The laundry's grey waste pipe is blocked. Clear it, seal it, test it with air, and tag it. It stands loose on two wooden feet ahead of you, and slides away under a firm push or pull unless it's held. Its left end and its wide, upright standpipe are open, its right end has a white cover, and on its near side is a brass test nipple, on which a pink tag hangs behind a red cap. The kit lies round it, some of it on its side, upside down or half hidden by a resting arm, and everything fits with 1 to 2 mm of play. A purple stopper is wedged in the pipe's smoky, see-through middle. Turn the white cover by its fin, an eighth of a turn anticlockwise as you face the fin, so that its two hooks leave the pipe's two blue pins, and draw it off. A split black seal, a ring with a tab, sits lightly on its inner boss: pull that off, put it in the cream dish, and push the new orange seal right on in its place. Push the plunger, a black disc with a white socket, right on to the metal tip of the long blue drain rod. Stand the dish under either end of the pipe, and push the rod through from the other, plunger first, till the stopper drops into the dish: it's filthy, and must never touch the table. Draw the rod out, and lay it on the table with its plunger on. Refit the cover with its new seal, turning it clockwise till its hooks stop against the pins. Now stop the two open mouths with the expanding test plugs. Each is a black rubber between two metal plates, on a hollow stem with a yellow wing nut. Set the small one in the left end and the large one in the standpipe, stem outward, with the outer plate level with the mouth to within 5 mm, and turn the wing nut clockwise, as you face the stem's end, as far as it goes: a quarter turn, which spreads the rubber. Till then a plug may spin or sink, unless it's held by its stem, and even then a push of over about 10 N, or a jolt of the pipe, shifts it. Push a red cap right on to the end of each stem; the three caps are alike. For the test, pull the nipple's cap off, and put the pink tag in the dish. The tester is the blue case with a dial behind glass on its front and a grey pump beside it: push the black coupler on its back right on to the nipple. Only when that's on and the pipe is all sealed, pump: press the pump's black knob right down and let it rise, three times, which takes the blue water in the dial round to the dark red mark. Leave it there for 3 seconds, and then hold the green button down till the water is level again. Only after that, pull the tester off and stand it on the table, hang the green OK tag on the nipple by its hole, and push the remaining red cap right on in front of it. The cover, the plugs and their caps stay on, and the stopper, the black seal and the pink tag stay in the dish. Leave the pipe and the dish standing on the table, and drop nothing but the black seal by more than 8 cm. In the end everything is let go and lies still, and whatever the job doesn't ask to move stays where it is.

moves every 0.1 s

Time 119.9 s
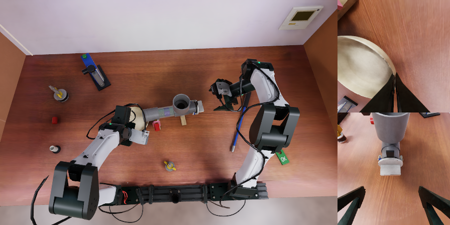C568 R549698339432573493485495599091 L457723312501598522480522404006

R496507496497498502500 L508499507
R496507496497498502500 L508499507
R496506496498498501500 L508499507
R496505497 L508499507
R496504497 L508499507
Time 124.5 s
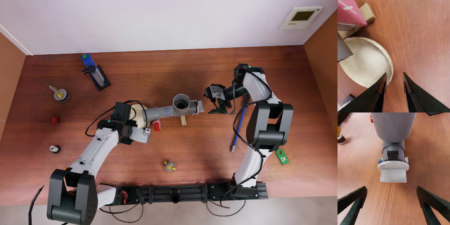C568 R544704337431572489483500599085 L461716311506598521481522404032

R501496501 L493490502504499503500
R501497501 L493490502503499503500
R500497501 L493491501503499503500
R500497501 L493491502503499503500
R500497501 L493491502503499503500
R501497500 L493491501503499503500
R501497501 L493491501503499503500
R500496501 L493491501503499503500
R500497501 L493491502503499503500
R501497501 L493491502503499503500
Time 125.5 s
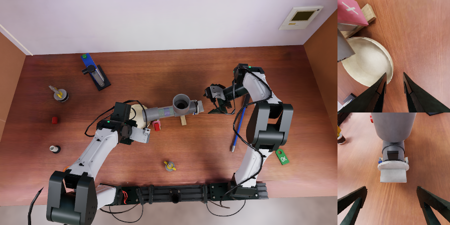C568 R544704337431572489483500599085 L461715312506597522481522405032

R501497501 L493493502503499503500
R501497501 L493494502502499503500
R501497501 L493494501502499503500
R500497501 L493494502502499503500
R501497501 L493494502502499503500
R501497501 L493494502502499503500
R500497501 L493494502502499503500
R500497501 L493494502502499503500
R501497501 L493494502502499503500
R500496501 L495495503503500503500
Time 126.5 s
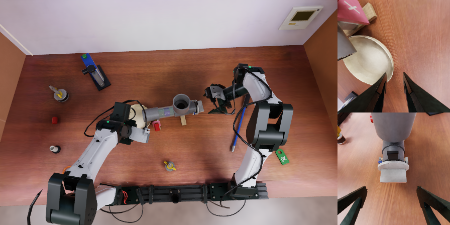C568 R544704337431572489483500599085 L460714312505597523481523405032

R500497501 L497497502
R501497501 L497499500
R501497501 L498500499
R501497501 L498501499
R500497501
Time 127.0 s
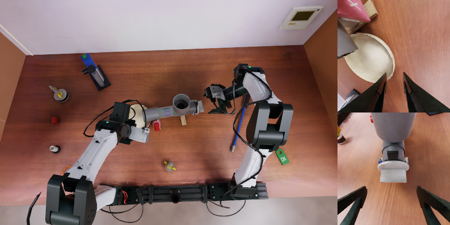C568 R544704337431572489483500599085 L459714312504597524481524405032

R501497501 L499501499
R501496501
R500497501 L499501498
R501497501 L498501499
R501497501 L498501499
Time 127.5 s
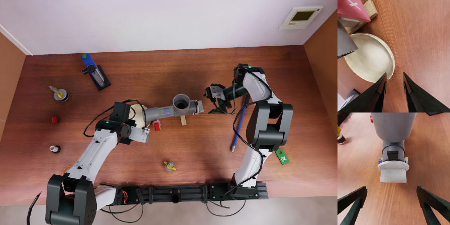C568 R544704337431572489483500599085 L459714312504597524481524405032

R501496501 L499501499
R500497501
R501497501
R501497501 L499501499
R501497501 L499501499
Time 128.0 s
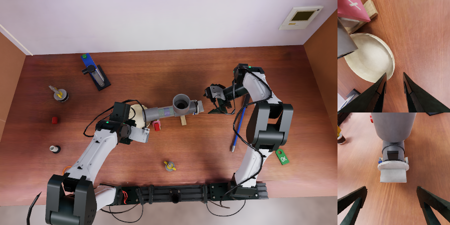C568 R544704337431572489483500599085 L459714312503597524481524405032

R501497501 L499501498
R501497501
R501497501
R501497501
R500497501
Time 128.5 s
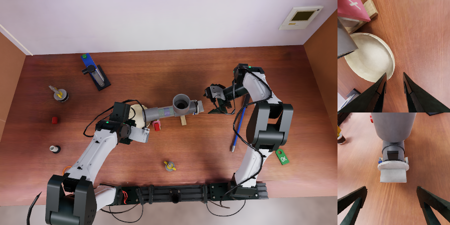C568 R544704337431572489483500599085 L459713312503597524481524405032

R500497501 L499501498
R500497501 L499501498
R500497500 L500502498
R500497501 L500502498
R500497501 L500502498
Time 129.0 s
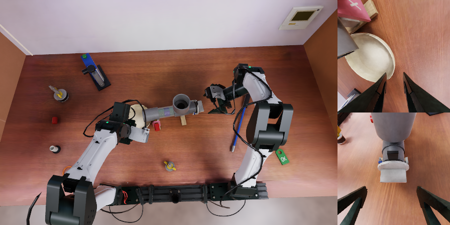C568 R544704337431572489483500599085 L459713312503597524480524405032

R497499500 L500502498
R494501500501500501500 L499502498
R489504498 L499502498
R486505498 L500502498
R486505497 L500502498
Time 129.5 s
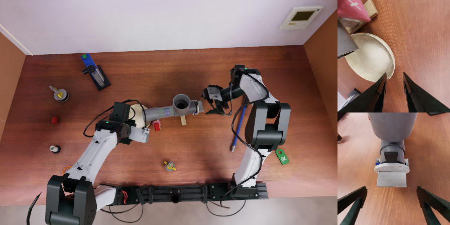C568 R541707337431572489483498598085 L459713312503597524480524405032

R490502497500501501500 L500502498
R493501497 L500502498
R494499498 L500502498
R493498499 L499502498
R492499499 L499502498
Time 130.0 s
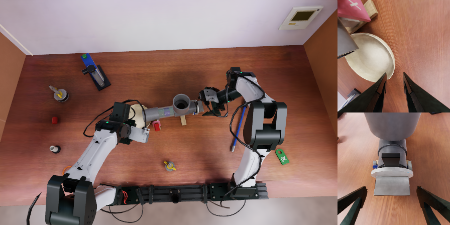C568 R538710336431571489483498599085 L459713312503597524480524405032

R494498499 L500502498
R495497498501499500500 L500502498
R496497499 L500502498
R497497500 L500502498
R498497499 L500502498
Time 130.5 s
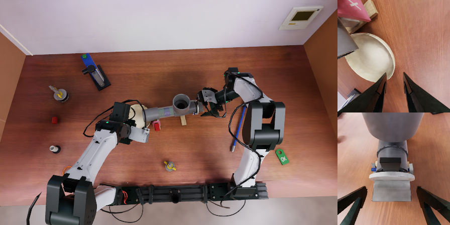C568 R537711336431571489483498598085 L459713312503597524480524405032

R498496499 L499502498
R499496499 L499502498
R499496500 L500502498
R499496500 L500502498
R499496500 L500502498
R499496500 L500502498
R499496500 L500502498
R499496500 L499502498
R499496500 L499502498
R499497500 L500502498
R499497500 L500502498
R499497500 L500502498
R500497500 L500502498
R500497500 L499502498
R500497500 L499502498
R500498500 L500502498
L500502498
L500502498
L499502498
L499502498
L500502498
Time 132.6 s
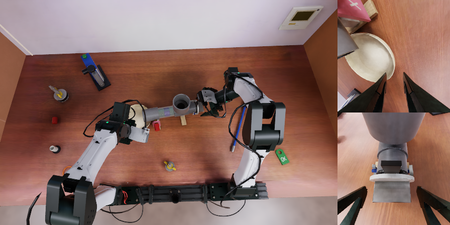C568 R536711336431571489482497598085 L459713312503597524480524405032

L500502498
L500502498
R500500500501500500460 L499502498
R500500500501500500460 L500502498
R500500500500500500479 L500502498
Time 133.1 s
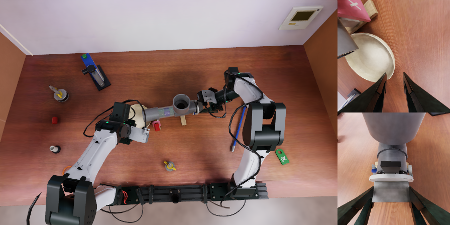C568 R536710336431571490482496598054 L459713312503597524480524405032

R500500499500500500490 L500502498
R500500500500500500490 L499502498
R500500500500500500490 L499502498
L500502498
L500502498
L500502498
L500502498
L500502498
L499502498
L499502498
L500502498
L500502498
L500501498
L499502498
L499502499
L500502498
L500501498
L500502498
L500502498
L500502498
L499501498
L499502498
L500502498
L500502498
L500502498
L500502498
L500501498
L499501498
R500500500503500501490 L499502499
R499499500506500502490 L500501499
R499498499512500503490 L500501498
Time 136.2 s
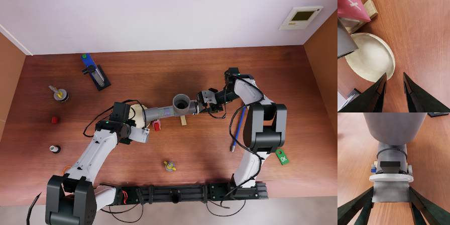C568 R536711337430572494482491598054 L459713312503597524480524405032

R499498498516500504490 L500501498
R499498497519500505490 L500501499
R500498496519499506490
R500498496519499506490
R500498495520499507490
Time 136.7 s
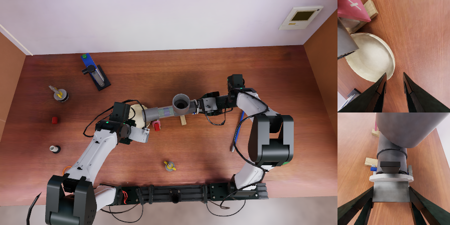C568 R536711339427567516484460590054 L459713312503597524480524405032

R500499495520499507490 L499501499
R500499494520499506490 L500501499
R500499494519499506490
R501500493517499505490
R501501494512499505490
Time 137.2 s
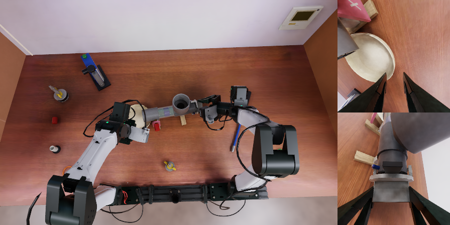C568 R535711340424554536486432572054 L459713312503597524480524405032

R501502494508499504490
R501502494503499503490
R501502494
R501502495
R501502495
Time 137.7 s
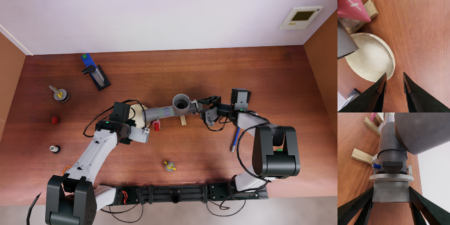C568 R536711340423551539487427567054 L459713312503597524480524405032

R501502495
R501502496
R501502497
R501501497
R501501497
R500501497
R500502497
R501502497
R501502497
R501502497
R500502496
R500502496
R501502497
R501502497
R501502497
R500502497
R500502497
R500502497
